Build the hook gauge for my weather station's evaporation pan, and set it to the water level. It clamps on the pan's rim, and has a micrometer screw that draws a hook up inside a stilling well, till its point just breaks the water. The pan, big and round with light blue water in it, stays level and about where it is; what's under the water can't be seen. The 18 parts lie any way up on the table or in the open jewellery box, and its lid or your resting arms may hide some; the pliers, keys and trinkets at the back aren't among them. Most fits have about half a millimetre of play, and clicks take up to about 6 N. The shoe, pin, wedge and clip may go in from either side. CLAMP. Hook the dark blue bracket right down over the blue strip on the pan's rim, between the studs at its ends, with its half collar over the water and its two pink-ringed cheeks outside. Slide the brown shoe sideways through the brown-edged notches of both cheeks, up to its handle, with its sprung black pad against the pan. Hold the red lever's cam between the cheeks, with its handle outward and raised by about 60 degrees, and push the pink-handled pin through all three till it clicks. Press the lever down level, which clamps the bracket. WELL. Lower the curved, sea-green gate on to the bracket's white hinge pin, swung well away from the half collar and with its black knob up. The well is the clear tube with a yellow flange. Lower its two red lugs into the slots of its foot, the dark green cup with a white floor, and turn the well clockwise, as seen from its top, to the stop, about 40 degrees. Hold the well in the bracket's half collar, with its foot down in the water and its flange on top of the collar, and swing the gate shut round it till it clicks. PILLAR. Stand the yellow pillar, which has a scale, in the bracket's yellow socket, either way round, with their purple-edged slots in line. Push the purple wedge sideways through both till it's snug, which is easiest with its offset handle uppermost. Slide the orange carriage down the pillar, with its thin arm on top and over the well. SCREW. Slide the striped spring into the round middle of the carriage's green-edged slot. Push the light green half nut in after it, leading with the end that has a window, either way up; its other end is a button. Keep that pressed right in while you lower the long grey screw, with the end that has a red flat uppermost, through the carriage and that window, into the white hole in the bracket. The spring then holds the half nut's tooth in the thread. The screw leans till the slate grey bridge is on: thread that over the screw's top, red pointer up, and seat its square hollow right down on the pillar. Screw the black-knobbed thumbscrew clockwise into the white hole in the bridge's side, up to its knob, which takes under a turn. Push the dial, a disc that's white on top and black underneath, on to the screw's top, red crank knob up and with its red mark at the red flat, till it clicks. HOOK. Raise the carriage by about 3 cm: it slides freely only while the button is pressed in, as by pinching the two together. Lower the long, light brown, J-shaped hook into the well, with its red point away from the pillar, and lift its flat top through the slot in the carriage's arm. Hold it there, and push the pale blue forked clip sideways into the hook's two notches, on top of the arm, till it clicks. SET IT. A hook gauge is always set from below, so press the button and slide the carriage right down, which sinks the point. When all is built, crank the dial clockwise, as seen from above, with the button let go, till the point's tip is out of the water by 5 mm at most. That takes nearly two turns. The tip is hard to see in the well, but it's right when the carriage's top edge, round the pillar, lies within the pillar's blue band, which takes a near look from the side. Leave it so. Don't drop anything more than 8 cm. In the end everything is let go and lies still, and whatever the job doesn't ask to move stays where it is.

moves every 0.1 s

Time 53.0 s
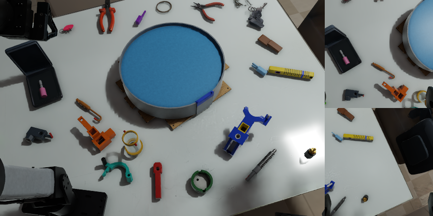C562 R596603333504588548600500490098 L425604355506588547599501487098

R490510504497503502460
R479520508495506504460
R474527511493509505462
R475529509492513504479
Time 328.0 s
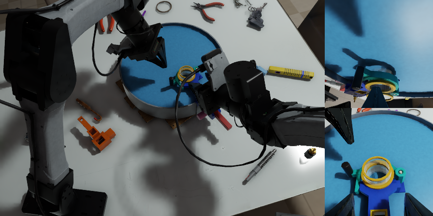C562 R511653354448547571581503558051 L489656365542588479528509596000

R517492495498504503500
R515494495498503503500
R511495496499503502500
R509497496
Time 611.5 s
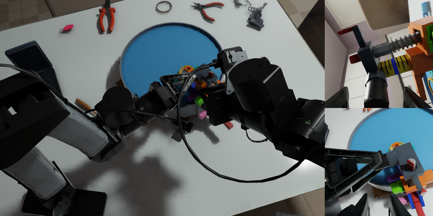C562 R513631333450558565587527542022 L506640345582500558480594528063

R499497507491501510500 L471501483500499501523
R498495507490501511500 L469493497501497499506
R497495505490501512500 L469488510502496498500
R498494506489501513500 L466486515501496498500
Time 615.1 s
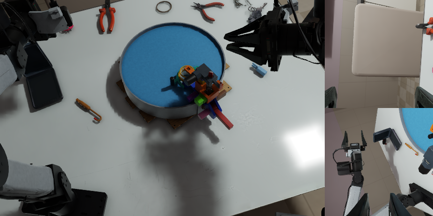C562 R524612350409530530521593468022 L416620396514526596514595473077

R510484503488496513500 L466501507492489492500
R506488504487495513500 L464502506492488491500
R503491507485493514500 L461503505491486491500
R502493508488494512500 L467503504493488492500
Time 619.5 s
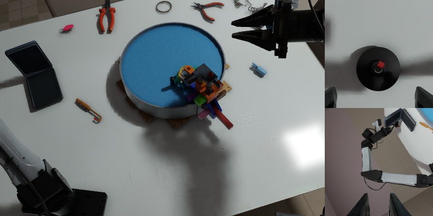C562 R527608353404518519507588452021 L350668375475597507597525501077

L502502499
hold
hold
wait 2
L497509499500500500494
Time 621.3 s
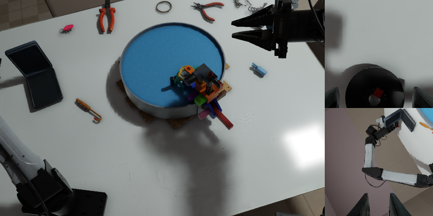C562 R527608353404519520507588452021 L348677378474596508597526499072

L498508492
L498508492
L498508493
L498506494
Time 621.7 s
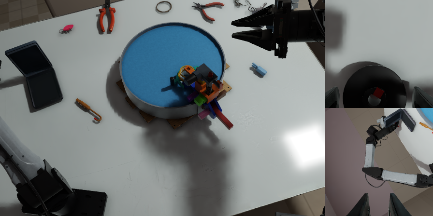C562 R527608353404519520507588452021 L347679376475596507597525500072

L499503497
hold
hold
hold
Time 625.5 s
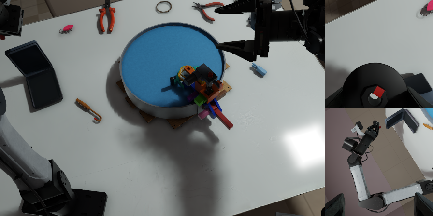C562 R519610356404518520507588453070 L384638390469585543594534501057

L533472510515499499490
L541472512517500499490
L532474507514500499490
L531474505514500498490
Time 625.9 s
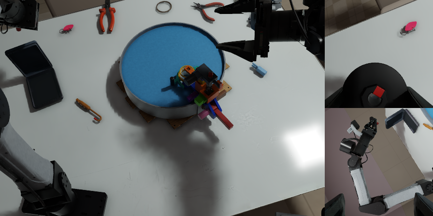C562 R519610356404518520507588453070 L395635395472579554595532502057

L533474506515500497490
L542474508516501496490
L533476505513500497490
L532477502514500495490
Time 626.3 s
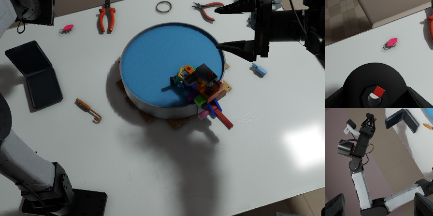C562 R519610356404518520507588453070 L407632399477572565596528503057

L534477502515500494490
L543476502516501493490
L533477501513500495490
L532478499512500494490
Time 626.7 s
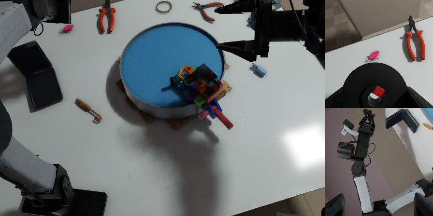C562 R519610356404518520507588453070 L419631401483565574597523502057

L534478498514500493490
L542477498516502491490
L531478496512501493490
L530479494511501491490
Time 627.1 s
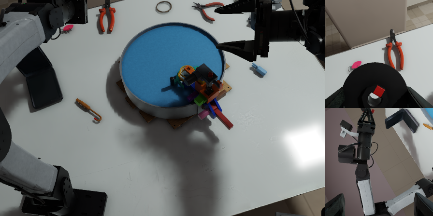C562 R519610356404518520507588453070 L430629401490558581599516500057

L534478494513501490490
L543477493514503489490
L544478490513504487490
L542479488513503486490
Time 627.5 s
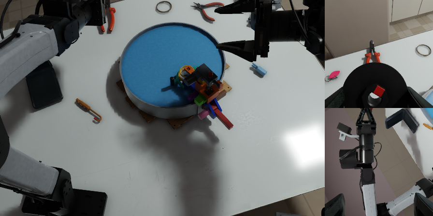C562 R519610356404518520507588453070 L444628400501548588600506495057

L540480487512503486490
L541480484512504485490
L540480483511504485490
L537480482510504485490
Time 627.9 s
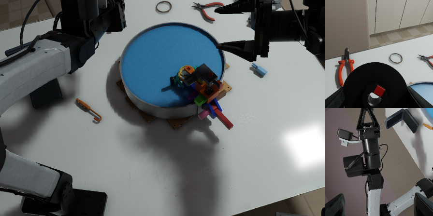C562 R519610356404518520507588453070 L459626397514538591599494488057

L536479481510504484490
L536479479510505483490
L532481479508505484490
L532481477507505484490
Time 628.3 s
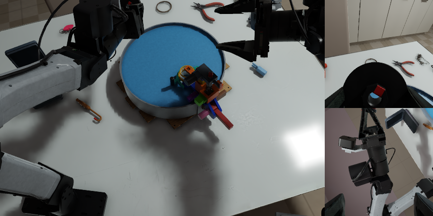C562 R519610356404518520507588453070 L471625391525528593596482479057

L533480474508506483490
L530480476507506484490
L528481474506506483490
L529481472506507481490
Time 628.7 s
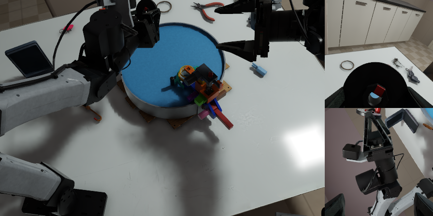C562 R519610356404518520507588453070 L482623384537517591590470469057

L525481473505507483490
L524482472504507483490
L526480469504508481490
L522481472503507483490
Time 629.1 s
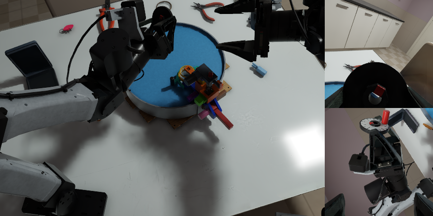C562 R519610356404518520507588453070 L491621377546507588582459460057

L521482471502508483490
L521480469502509481490
L518481473502508484490
L518483474500508485490
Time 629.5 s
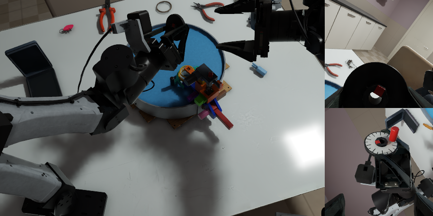C562 R519610356404518520507588453070 L499619367556497583569447451057

L518483475500509485490
L518484475500509485490
L513489483499506489490
L513492490499505491490
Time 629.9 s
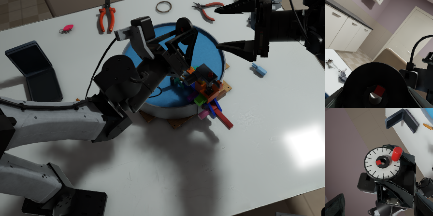C562 R519610356404518520507588453070 L504615361561488578558440445057

L514492494499504492490
L515491495499504493490
L514488496499504493490
L513482497501504492490
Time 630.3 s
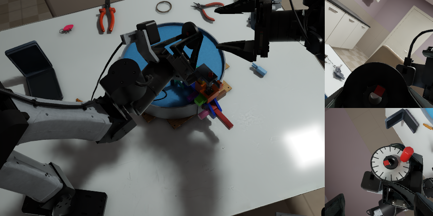C562 R519610356404518520507588453070 L507618360563489577555437445057

L514478497502504491490
L516476497502504491490
L517475496502504491490
L513475497502504492490
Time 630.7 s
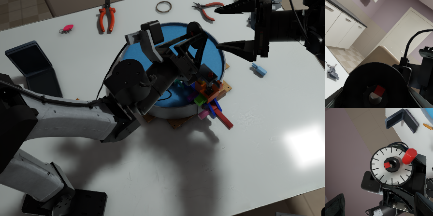C562 R519610356404518520507588453070 L509617360564487575552435445057

L510476498502503493490
L508477498502502494490
L508478498503502494490
L507479498503502494490
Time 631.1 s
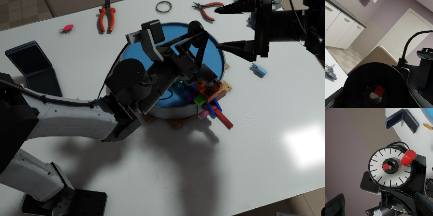C562 R519610356404518520507588453070 L510617360564486575551434444057

L507479498502502495490
L506483498502502496490
L503489498501502497490
L501493498
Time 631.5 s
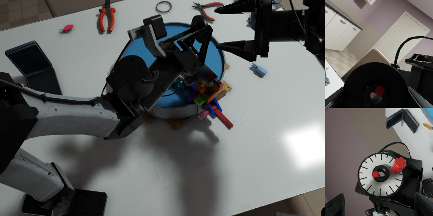C562 R519610356404518520507588453070 L511613360565483574548433443057

L501495498
L500495498
L499495499
L499496499
L499496499
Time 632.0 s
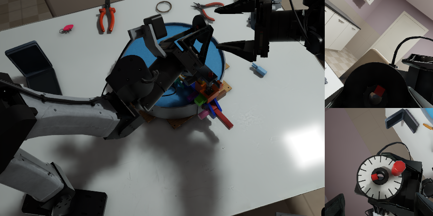C562 R519610356404518520507588453070 L512612359565482573547433442057

L499497500
hold
hold
hold
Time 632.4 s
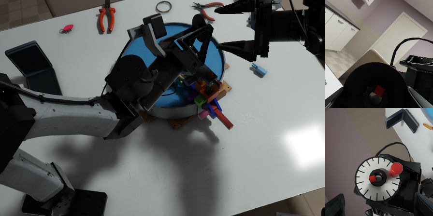C562 R519610356404518520507588453070 L512611359565482573546433442057

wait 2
R493501502500500500507
R488502504500499500507
R486503505
R488502506
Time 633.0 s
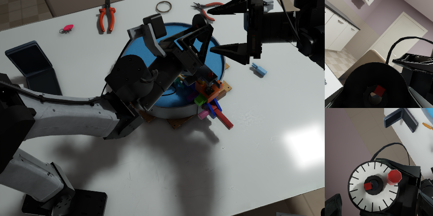C562 R515612356403518518508588453076 L512611359565482573546433442057

R490497506
R491495506
R493494505
R493494506
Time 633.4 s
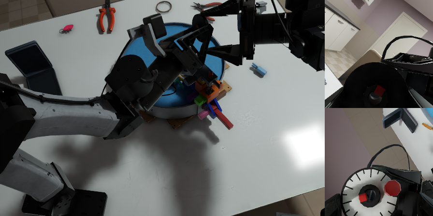C562 R512613357403519518508588453076 L512611359565482573546433442057

R493493506
R492493506
R494492506
R496491505
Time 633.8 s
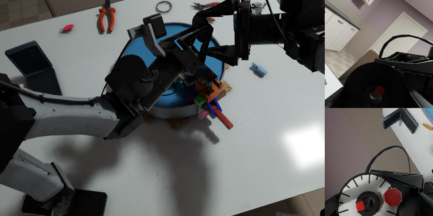C562 R510614357403519518508587452076 L512611359565482573546433442057

R498491505
R498490504
R499490504
R499490504
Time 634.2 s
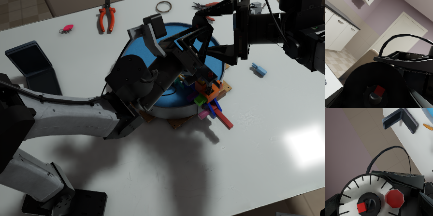C562 R510613357404519518508587452076 L512611359565482573546433442057

R499491504
R500494502
R500497501
hold
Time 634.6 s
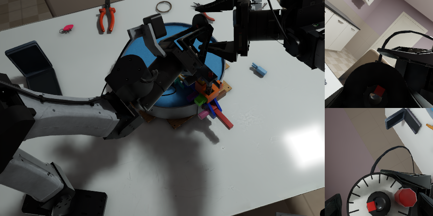C562 R510612358404518519507588453076 L512611359565482573546433442057

hold
R500500500501500500468
R500500500501500500468
R500500500501500500485
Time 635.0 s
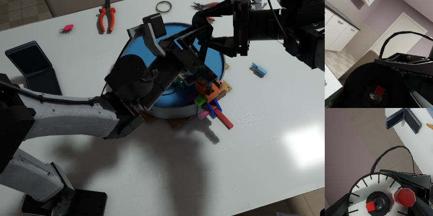C562 R510612358403518519507588453057 L512611359565481573546433442057

R500500500501500500489
R500500500501500500489
R500500500501500500489
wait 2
L500502500
L500502500
L500502500
L501502499
L501502499
L500502500
L500502500
L500502500
L500502500
L500502500
L500502500
L500502500500500501514
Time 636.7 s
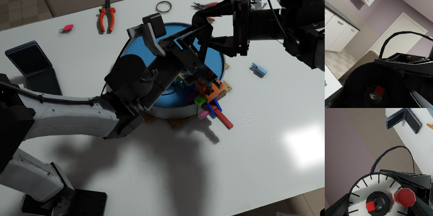C562 R510611358403518519507588453057 L511611359565481573546433442059

L500502500500500501509
R501502499 L500502500500500501505
R501503499
R500503499
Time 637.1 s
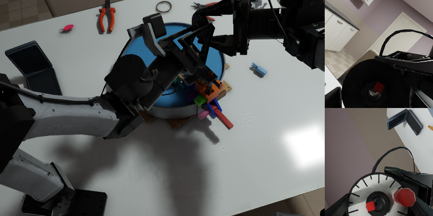C562 R510611359403517520507589455057 L512611359566481573546433441067

R500503499 L500502500
R501503499
R500503499
hold
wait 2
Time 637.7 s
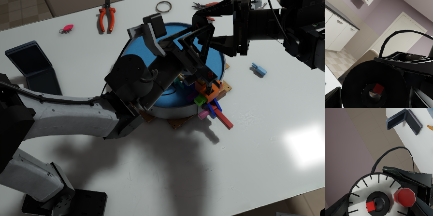C562 R510611358404518519507589454057 L512611359566481573546433442067

hold
L495503495
L491504491
L488505488
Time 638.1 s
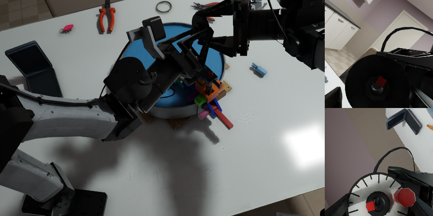C562 R510612358404518519507588454057 L511613358566483573547433442066

L490500491
L491498492
L492498492
L491499491
